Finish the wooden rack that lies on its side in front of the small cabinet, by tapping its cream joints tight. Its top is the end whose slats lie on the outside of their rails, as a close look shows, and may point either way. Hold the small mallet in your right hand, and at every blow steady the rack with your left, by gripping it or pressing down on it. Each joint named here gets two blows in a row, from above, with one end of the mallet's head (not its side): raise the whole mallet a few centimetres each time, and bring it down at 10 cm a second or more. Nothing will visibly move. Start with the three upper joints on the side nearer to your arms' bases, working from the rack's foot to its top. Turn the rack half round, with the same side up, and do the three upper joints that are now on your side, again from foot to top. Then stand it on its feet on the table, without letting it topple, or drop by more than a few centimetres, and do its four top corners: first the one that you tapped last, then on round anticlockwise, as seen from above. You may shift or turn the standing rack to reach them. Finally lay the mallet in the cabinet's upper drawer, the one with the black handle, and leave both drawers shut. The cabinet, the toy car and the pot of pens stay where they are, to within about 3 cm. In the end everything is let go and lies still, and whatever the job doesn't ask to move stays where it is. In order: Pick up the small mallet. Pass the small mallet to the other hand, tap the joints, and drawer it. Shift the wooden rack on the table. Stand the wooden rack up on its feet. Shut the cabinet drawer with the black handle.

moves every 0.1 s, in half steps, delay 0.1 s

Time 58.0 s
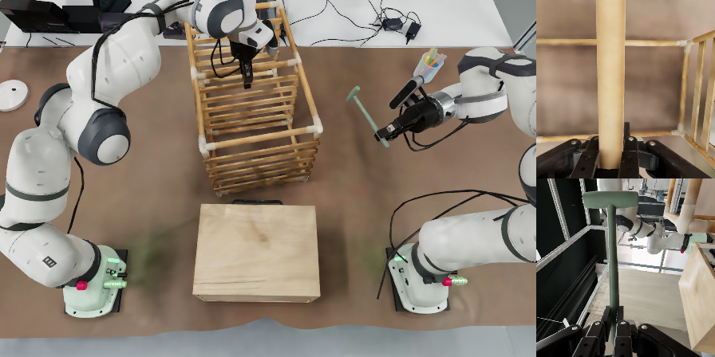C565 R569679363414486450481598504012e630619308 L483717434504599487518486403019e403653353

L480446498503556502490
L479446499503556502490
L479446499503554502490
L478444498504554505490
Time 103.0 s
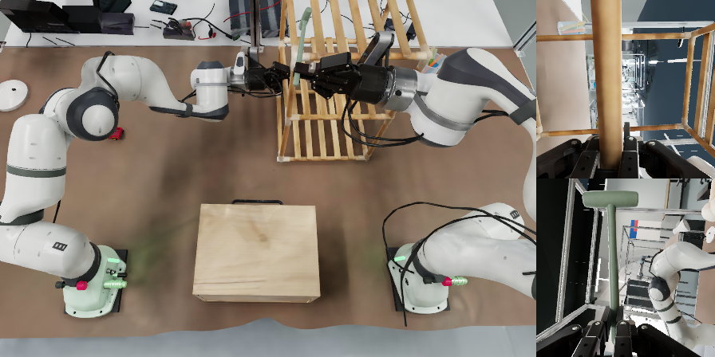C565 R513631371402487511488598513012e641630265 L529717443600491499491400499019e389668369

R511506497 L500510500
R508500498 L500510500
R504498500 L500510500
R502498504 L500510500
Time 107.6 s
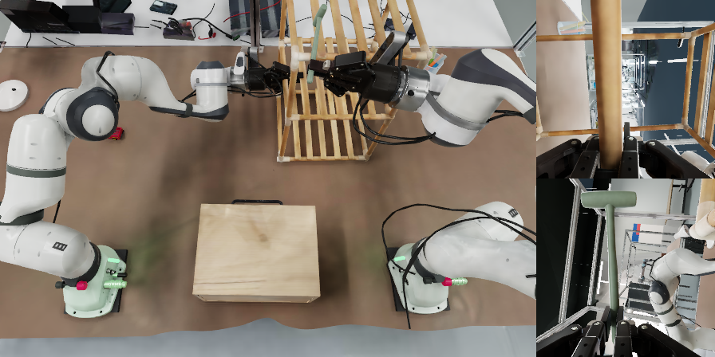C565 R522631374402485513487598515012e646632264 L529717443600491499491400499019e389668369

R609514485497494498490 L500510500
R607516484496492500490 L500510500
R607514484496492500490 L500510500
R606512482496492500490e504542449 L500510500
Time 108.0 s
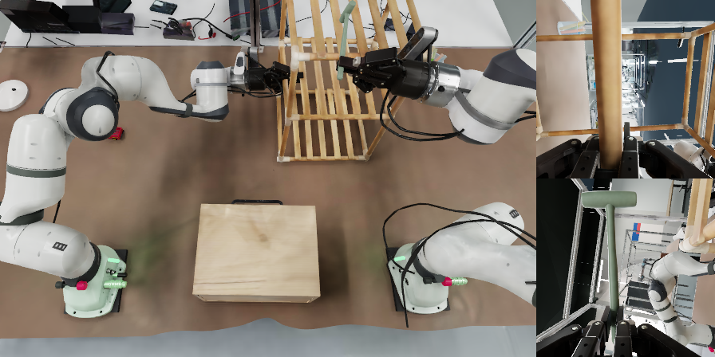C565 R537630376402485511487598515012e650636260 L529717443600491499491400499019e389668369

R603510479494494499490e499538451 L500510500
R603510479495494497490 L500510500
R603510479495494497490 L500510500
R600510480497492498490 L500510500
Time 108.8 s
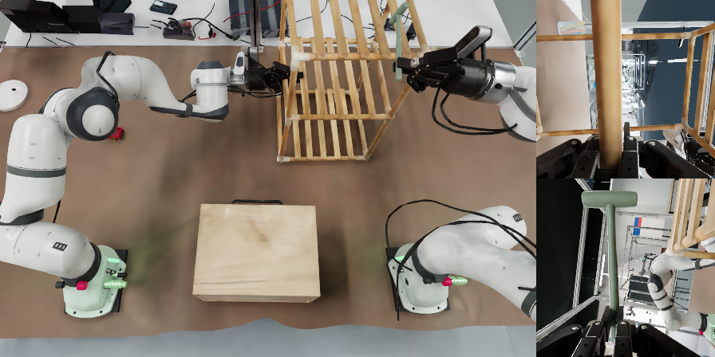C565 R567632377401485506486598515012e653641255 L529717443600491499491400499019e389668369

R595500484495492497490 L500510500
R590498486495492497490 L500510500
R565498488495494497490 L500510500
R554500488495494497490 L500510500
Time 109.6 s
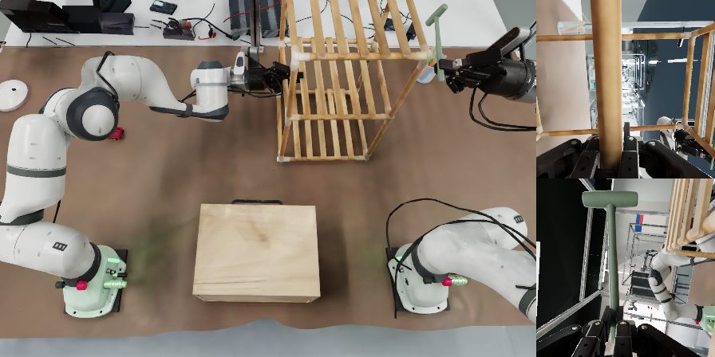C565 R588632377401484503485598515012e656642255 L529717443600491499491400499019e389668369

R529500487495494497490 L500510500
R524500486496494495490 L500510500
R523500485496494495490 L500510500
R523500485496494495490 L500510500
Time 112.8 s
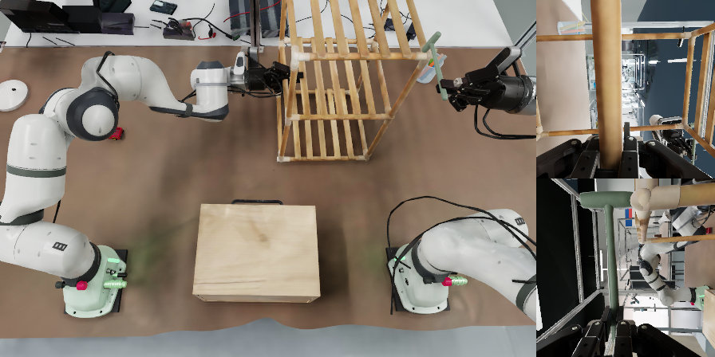C565 R594646375401487500487599498012e653639257 L529717443600491499491400499019e389668369

R502426497521504501490 L500510500
R504392498531506502490 L500510500
R501438498517504503490 L500510500
R497498498500502504490e495500497 L500510500
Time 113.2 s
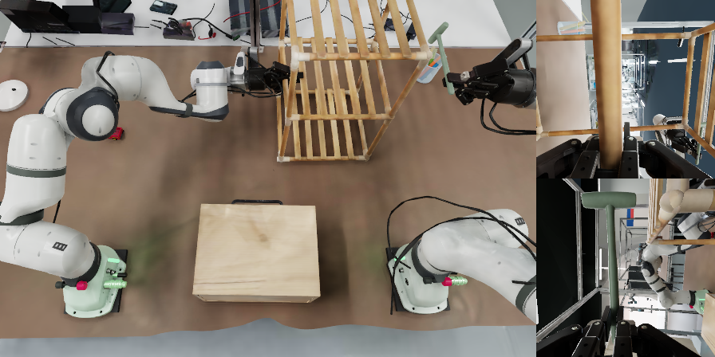C565 R595639375401488500488599506012e653639257 L529717443600491499491400499019e389668369

R493552500484498507490e492494505 L500510500
R490584501475498506490 L500510500
R493598500471498506490 L500510500
R498536499490500506490 L500510500
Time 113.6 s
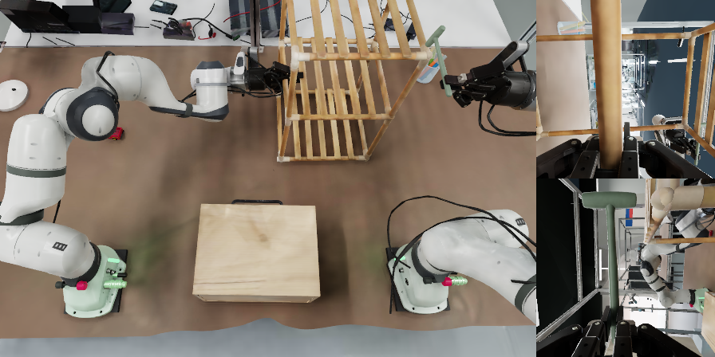C565 R594644375401488500488599500012e652639257 L529717443600491499491400499019e389668369

R504468498509502505490 L500510500
R505424531521504503490 L500510500
R508390561530504504490 L500510500
R506408587526500504490 L500510500
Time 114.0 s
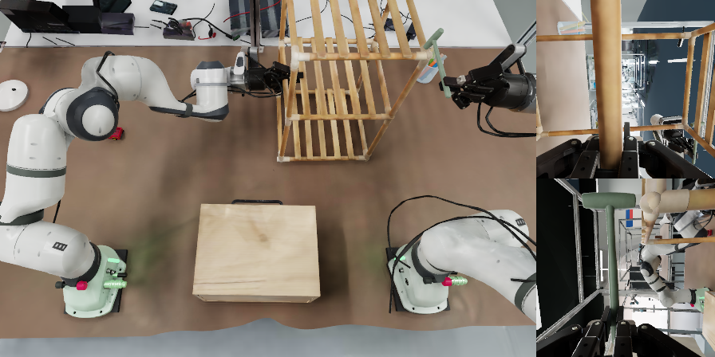C565 R596642376401487501487599502012e652637259 L529717443600491499491400499019e389668369

R500444607517496503490 L500510500
R494478613508492502490 L500510500
R495496618504490505490e500432653 L500510500
R498500617504490505490 L500510500
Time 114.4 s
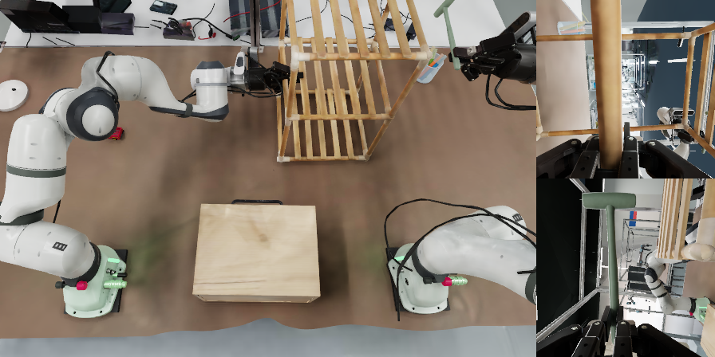C565 R597633387401488499488599510012e655632270 L529717443600491499491400499019e389668369

R501498612504490505490 L500510500
R503496613505490503490 L500510500
R503494613505490503490 L500510500
R501494608505492503490 L500510500
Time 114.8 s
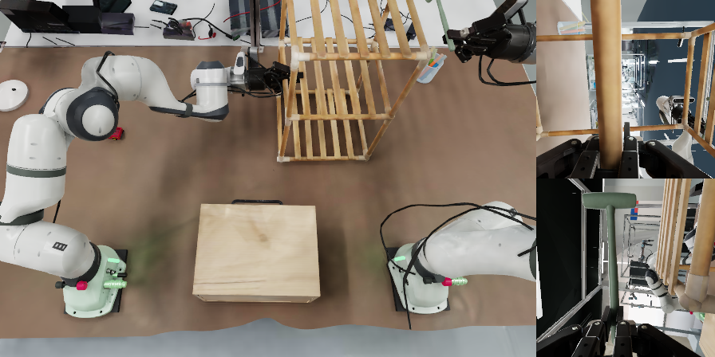C565 R597634401401487493486599508012e653625290 L529717443600491499491400499019e389668369

R499496611506492501490 L500510500
R498498613506490501490 L500510500
R498500610505492499490 L500510500
R493508614506492497490 L500510500
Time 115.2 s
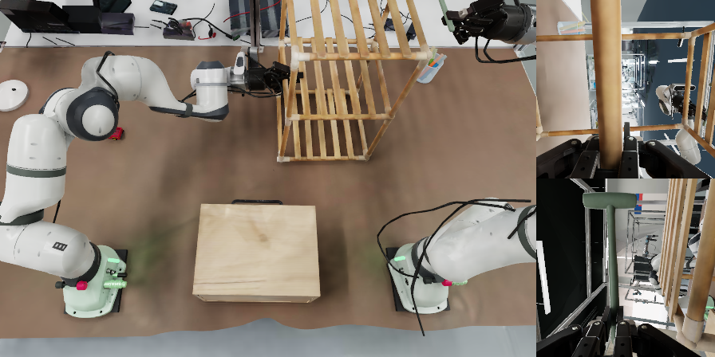C565 R599632414402484488483598507012e644621311 L529717443600491499491400499019e389668369

R491512618508492495490 L500510500
R489516612507492492490 L500510500
R495522615505492491490 L500510500
R501520612503492490490 L500510500
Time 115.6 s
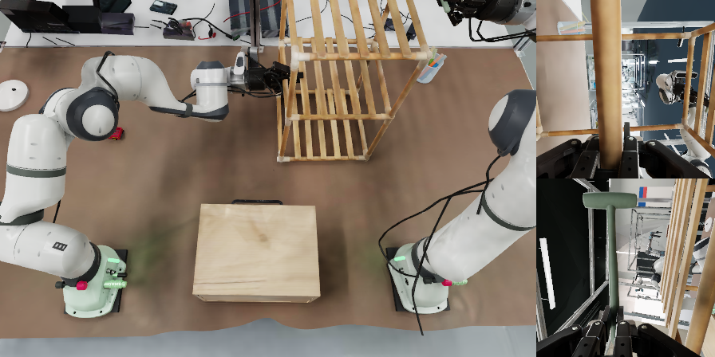C565 R598631428403483483481598508012e627625334 L529717443600491499491400499019e389668369

R508512605503492495490 L500510500
R510506578503494495490 L500510500
R509500563502494497490 L500510500
R508494553504494498490 L500510500
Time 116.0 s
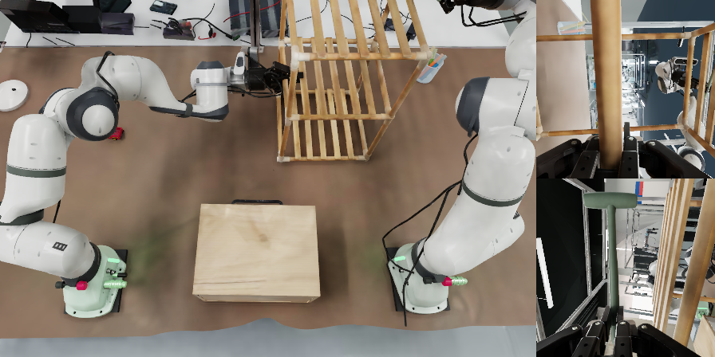C565 R598635441403485480483598507012e622634352 L529717443600491499491400499019e389668369

R507488551503496499490 L500510500
R507488546504496500490 L500510500
R506490541 L500510500
R506490536 L500510500
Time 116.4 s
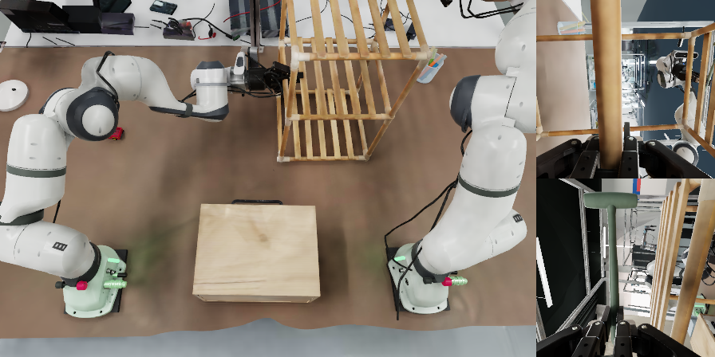C565 R599635447404486477484599506012e624639358 L529717443600491499491400499019e389668369

R506490534 L500510500
R505488531503498502490 L500510500
R506488529 L500510500
R505488526 L500510500
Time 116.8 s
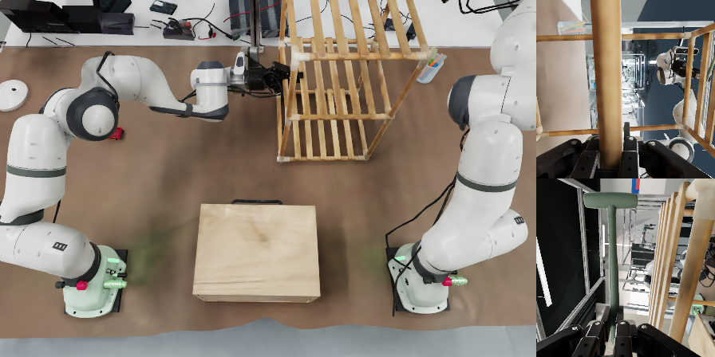C565 R599635450404487476485599506012e625643362 L529717443600491499491400499019e389668369

R505488519 L500510500
R505486515 L500510500
R505484512 L500510500
R506484510 L500510500
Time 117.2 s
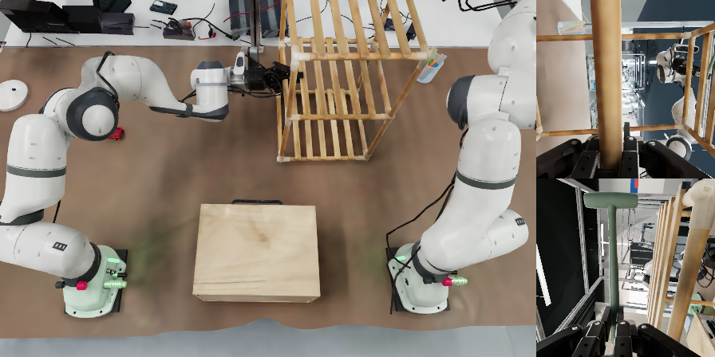C565 R599636452404488475486599506012e626645364 L529717443600491499491400499019e389668369

R506484510501500505490 L500510500
R505488508 L500510500
R503494506 L500510500
R501498503 L500510500
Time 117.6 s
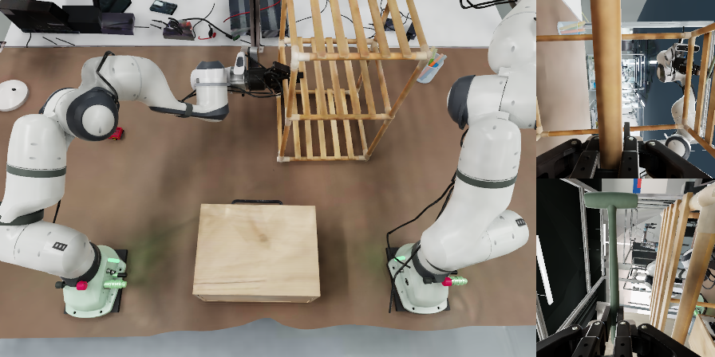C565 R600634453404486475484598507012e627645365 L529717443600491499491400499019e389668369

L500510500
L500510500
L500510500
L500510500
L500510500
R506498501 L500510500
R513496501 L500510500
R512496500 L500510500
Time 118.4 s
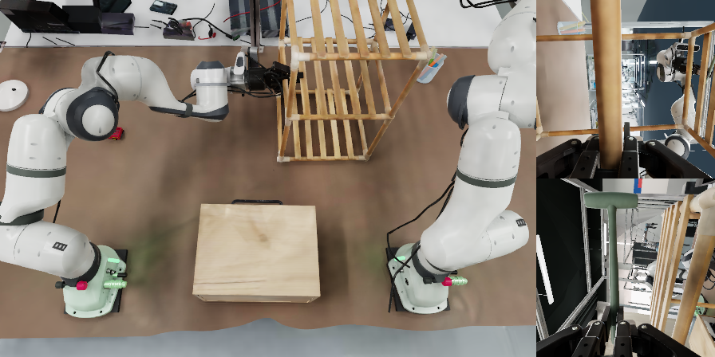C565 R600634453404486475484598507012e627646365 L529717443600491499491400499019e389668369

R509500501 L500510500
R504532500492498498490 L500510500
R503562499484498495490 L500510500
R503588499478496494490 L500510500
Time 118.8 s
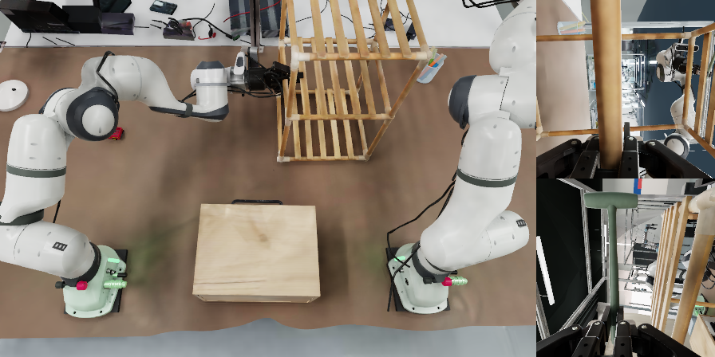C565 R601634453404486475484599505012e628646365 L529717443600491499491400499019e389668369

R502604497474496494490 L500510500
R503606495472496493490 L500510500
R500538493489498498490 L500510500
R497474489507502500490 L500510500
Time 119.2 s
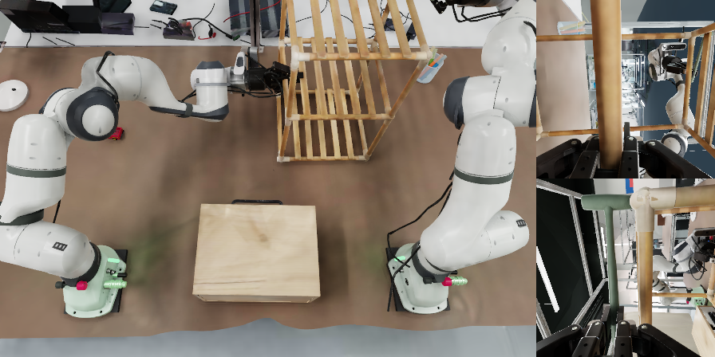C565 R602647454404485475486599495012e627649368 L529717443600491499491400499019e389668369

R496428491520504502490 L500510500
R496394491528506503490 L500510500
R496442495515506502490 L500510500
R499504502499504497490 L500510500
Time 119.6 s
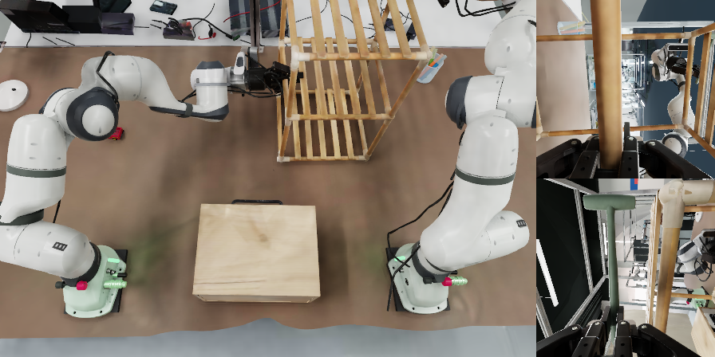C565 R602639453405485473484599502012e628648367 L529717443600491499491400499019e389668369

R498560508484504495490 L500510500
R498594511475502495490e499502502 L500510500
R498606508472502493490e500506504 L500510500
R497540505489504498490 L500510500
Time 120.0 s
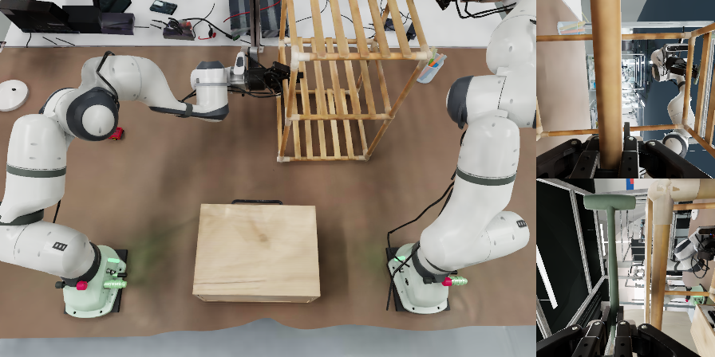C565 R602644453405486473487599496012e628648367 L529717443600491499491400499019e389668369

R496472502511506502490 L500510500
R495416504522508502490 L500510500
R495370504530510504490 L500510500
R495390504526510504490 L500510500
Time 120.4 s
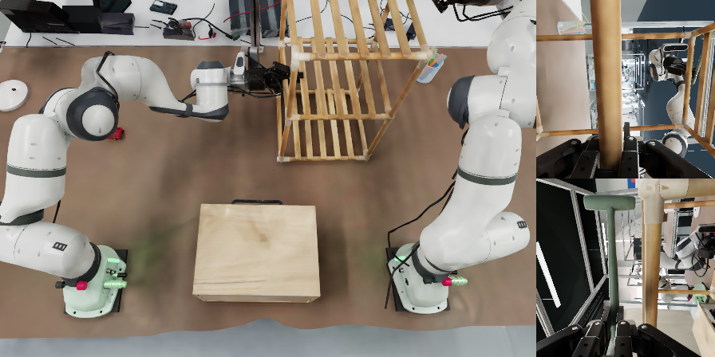C565 R602642452405485472484599498012e629648367 L529717443600491499491400499019e389668369

R497428505515508502490 L500510500
R497468510504508500490 L500510500
R496492514501506503490 L500510500
R495500516499506502490 L500510500
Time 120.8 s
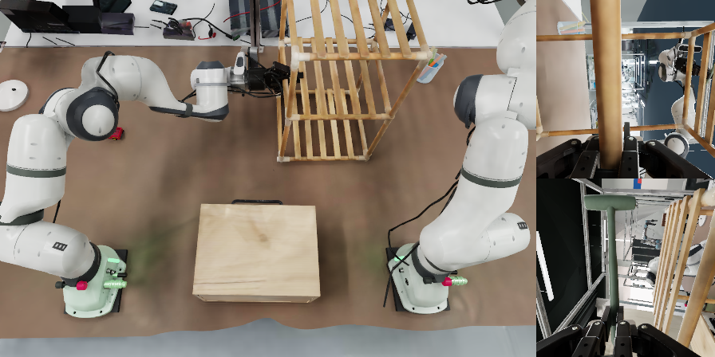C565 R602631451405487472484598508012e631646364 L529717443600491499491400499019e389668369

R495500513499506502490 L500510500
R497498510 L500510500
R500498504 L500510500
L500510500
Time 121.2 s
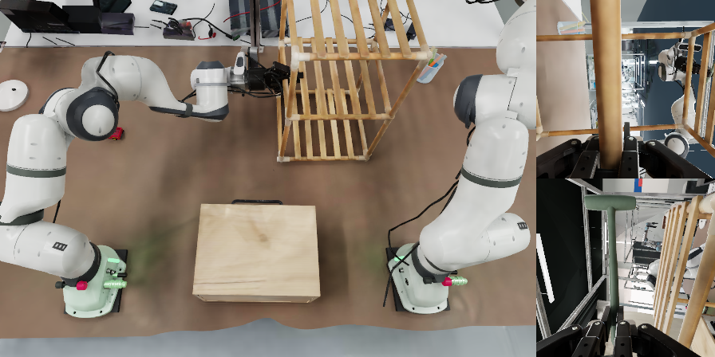C565 R602631453404486474484598507012e631646365 L529717443600491499491400499019e389668369

L500510500
L500510500
R499498497 L500510500
R499498497 L500510500
R498498496 L500510500
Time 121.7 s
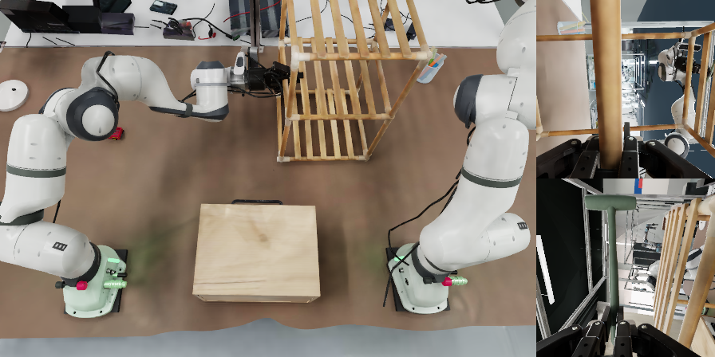C565 R602631453404486475484598507012e631645364 L529717443600491499491400499019e389668369

R497500498 L500510500
R497502498 L500510500
R496502500 L500510500
R496504500 L500510500
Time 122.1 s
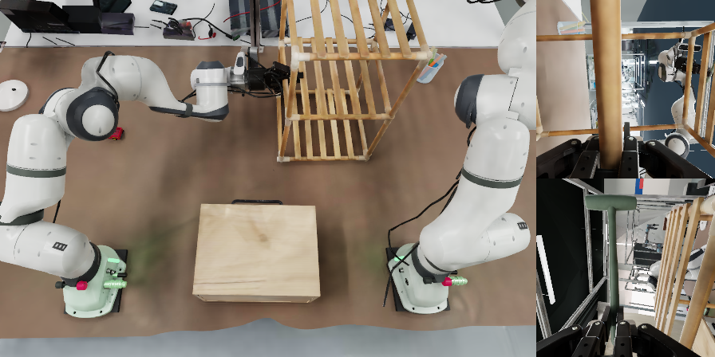C565 R602630453404485475483598507012e631645364 L529717443600491499491400499019e389668369

R496504500 L500510500
L500510500
L500510500
L500510500
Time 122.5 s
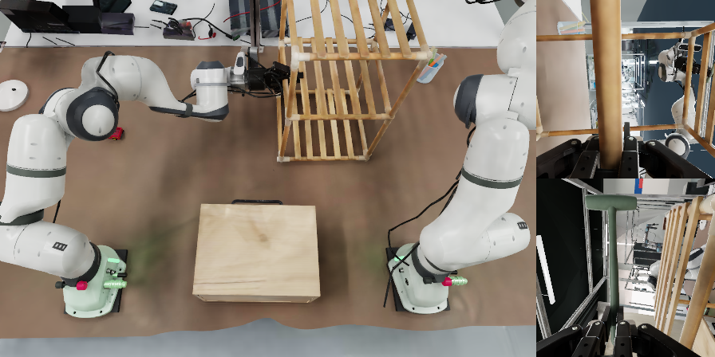C565 R601630453404486475483598507012e630645364 L529717443600491499491400499019e389668369

L500510500
L500510500497500501531
L500510500497500501531
L500510500497500501531
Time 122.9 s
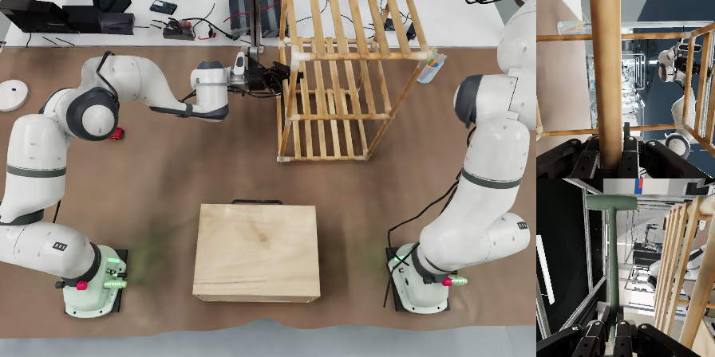C565 R601630453404486475483598507012e630645364 L529717443600491499491400499023e389668369

L499504506496498500523
L498496515494498499514
L497490521495496497505
L497486521495496497500
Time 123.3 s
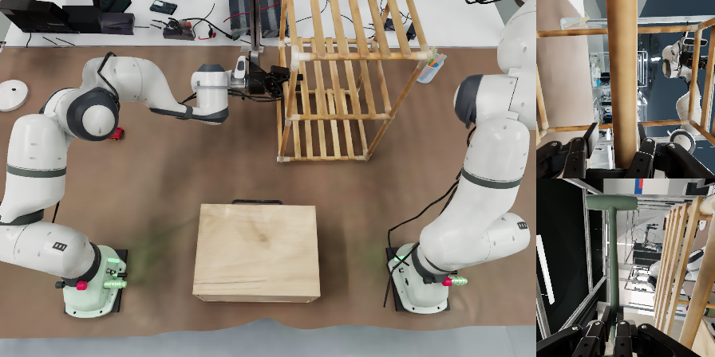C565 R601630453404486475483598508012e630645364 L530720441600493498493400498051e389668369

L499484521495498497500
L499484518495498497500
L501490514495498497500
L500496507
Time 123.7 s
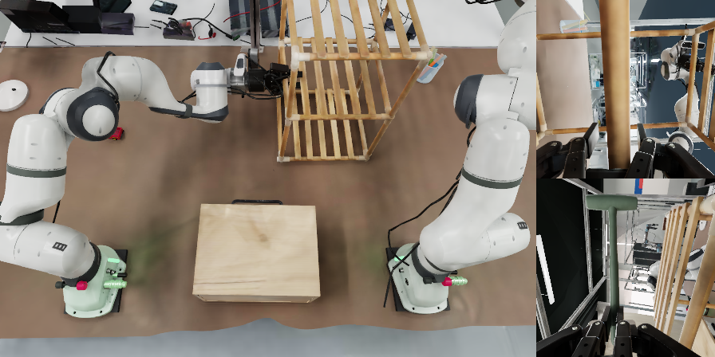C565 R601630453404486475483598508012e630645364 L529718442600492498492400499051e389668369

hold
hold
R486494476 L502498501
R471488450 L502492501
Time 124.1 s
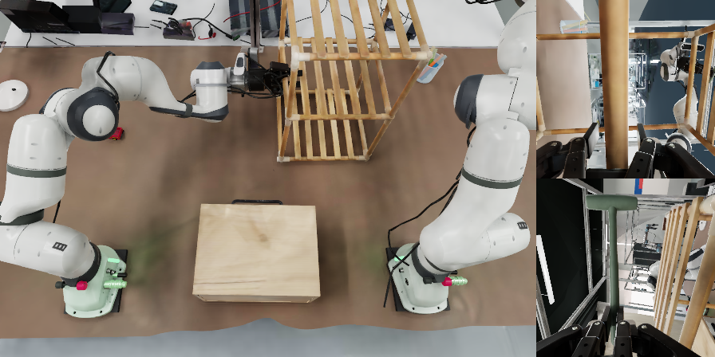C565 R601631453404486475484598508012e630644363 L529718443600492499492400500051e389668369

R458482426501496494490 L473494503
R450474412502492492490 L443496501
R448472407506484482490 L417500499
R449476405508478475490 L398500488
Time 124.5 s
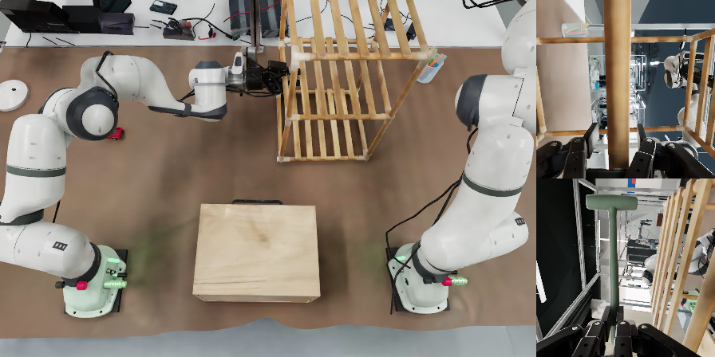C565 R596630444404492472490599509012e626638357 L526718445600492500492400501051e388667370

R450482408512474468490 L389498479
R451488406514470464490 L387496470504504500500
R450494408516468461490 L394500451508510502500
R449498409519468460490 L401504432510514503500
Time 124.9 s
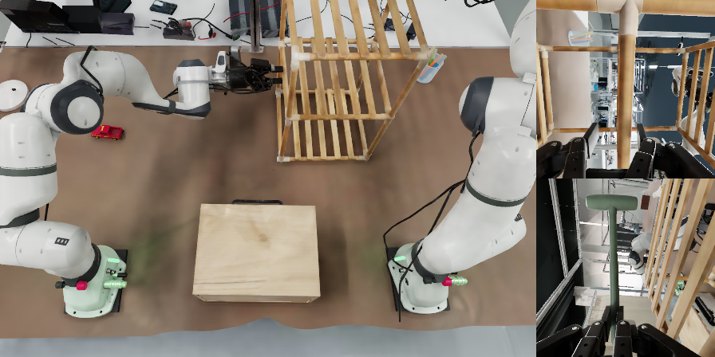C565 R588627431408508462504599514012e624633350 L512720449600491502491400503051e380664370

R449500409521468461490 L411512410510522506500
R449502409521466461490 L419518397512528507500
R449502409521466464490 L426520389514530508500
R450504412523468465490e488482465 L431522385514530508500
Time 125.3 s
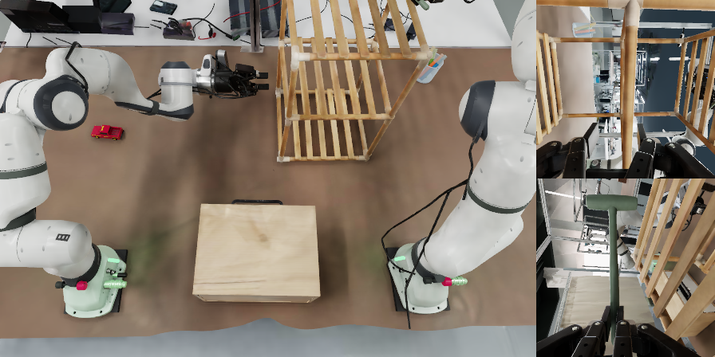C565 R580627419418529452519595525012e621630345 L500723442600492495493400502051e373659369

R450508412525468466490e489478459 L437522383514530508500
R449506414527470467490 L439520380514530508500
R443506420529472471490 L441520379515530506500
R440506420529474471490 L441520379515528506500
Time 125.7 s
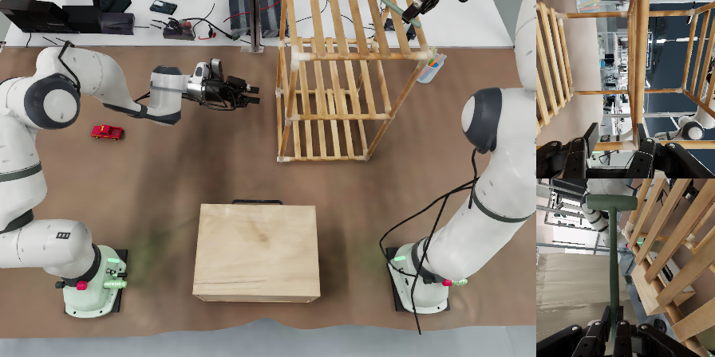C565 R573630406433549444530587540012e619627339 L493728430598496483496400500051e370656367

R439510422530474473490 L441520379513528505500
R439512422530474476490 L443520380513528505500
R439516422531474479490 L444520379514528504500
R437520421530474481490 L444518379514528504500
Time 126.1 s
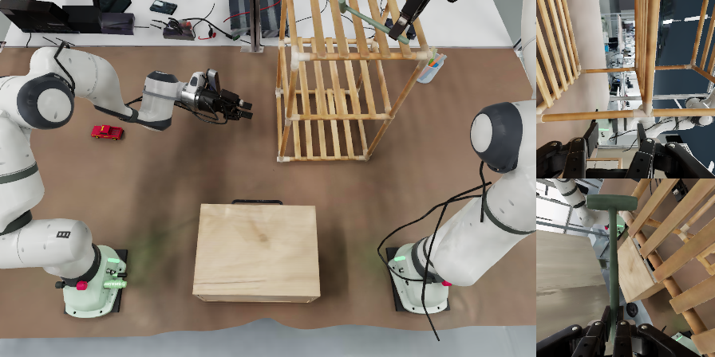C565 R565632395450567446536574557012e619623330 L487733417596500472499400497051e368653365

R438524419528474484490 L447518378514528504500
R438526419528474484490 L447518378514528504500
R440532420529476487490 L450516377515528502500
R442536421529476487490 L450516377513530501500
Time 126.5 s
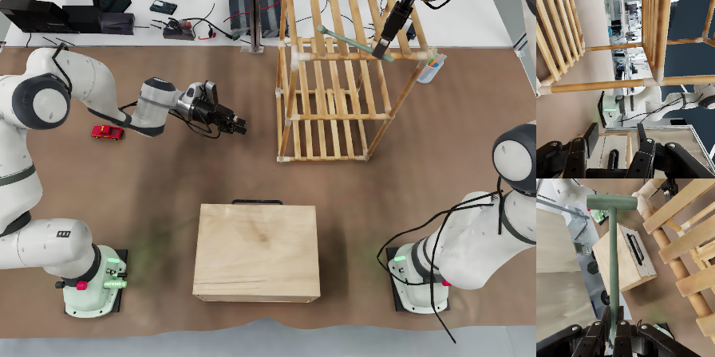C565 R556636385465581452534558574012e623621321 L482738404592504462501400494051e367650364

R443542424528478489490 L451516378513530501500
R444546425528478489490 L451516378513530501500
R444552430527480490490 L453516379513528501500
R445556432527482490490 L456516379514530499500
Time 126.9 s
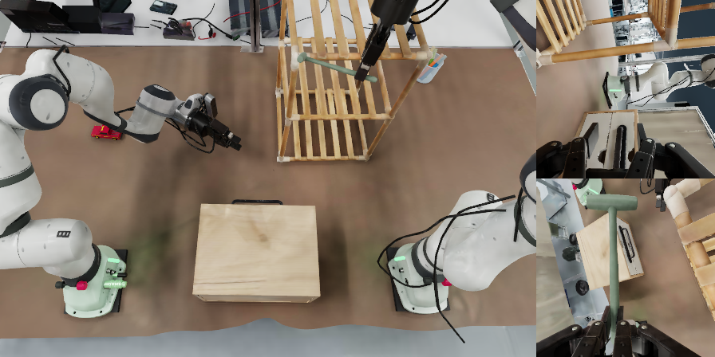C565 R548643375477590463526542587012e628619315 L478742391587507452502401490051e367648362

R446562438527484493490 L459516376514530499500
R449564442527486493490 L462516375514530499500
R451570445526486495490 L470514373513526498500
R453572449525488494490 L477514375512522500500
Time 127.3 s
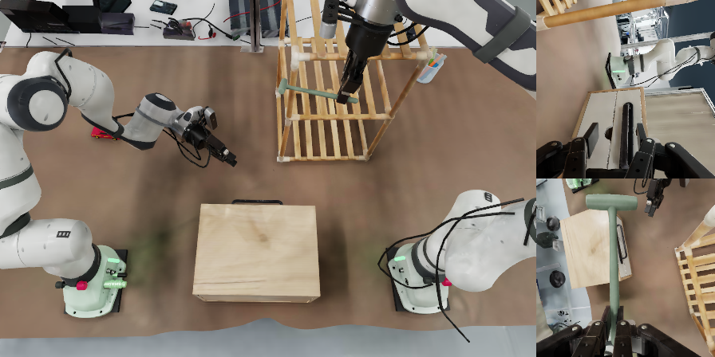C565 R539652367485596476517527595012e632619310 L475747378582510443502401486051e368647361

R457576456524488495490 L489512377510518499500
R458578461523490497490 L501514380510514499500
R459582467522490499490 L502508410510510499500
R462584470522492499490 L501502440510506499500
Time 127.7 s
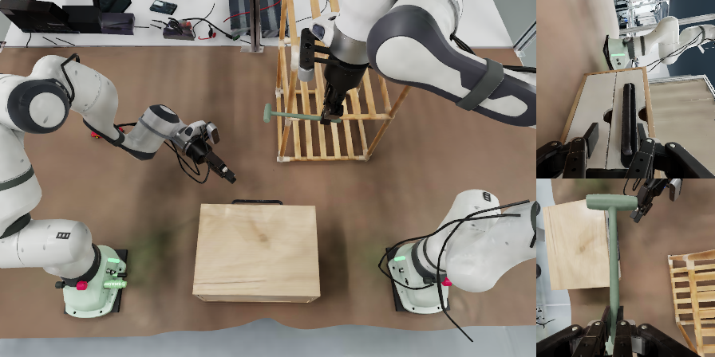C565 R531663361490599488507513599012e635619306 L475750363577510437501401485051e370646360

R463586476517494499490 L495494465510502499500
R464588479514496499490 L493490477508500498500
R465588484509500501490 L492490479508502498500
R468590488506502501490 L493490477508502498500
